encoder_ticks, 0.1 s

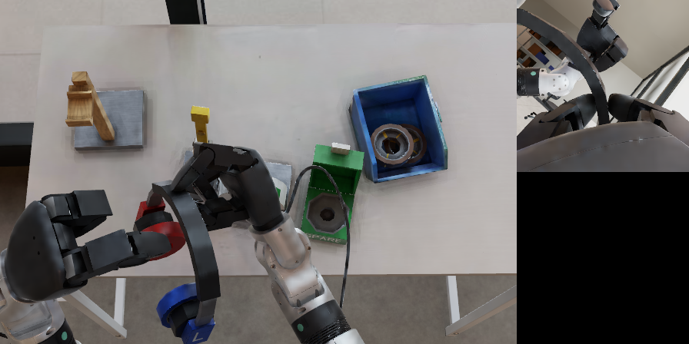R joints -28 7 18 24 9 -32 7, 289 84 276, -33 84 43, 76 -3 65, 9, tips -23 79 126, -23 96 123, -56 47 56. L joints -25 14 28 -18 -7 -46 -45, 211 101 335, 18 -91 -39, -5 -40 91, 50, tips 13 48 127, 12 106 132, 44 34 51. Camera 39 1 1029, 34 -1 -94, -3 -100 0
1724,2131,2252,2318,2147,1685,2123,9,-23,79,126,-23,96,123,-56,47,56,1769,2206,2370,1845,1969,1521,1536,50,13,48,127,12,106,132,44,34,51

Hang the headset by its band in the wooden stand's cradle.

1724,2131,2252,2318,2147,1685,2123,0,-23,79,126,-23,97,123,-56,47,56,1798,2160,2371,1838,2003,1455,1543,41,13,50,126,12,105,132,44,34,51
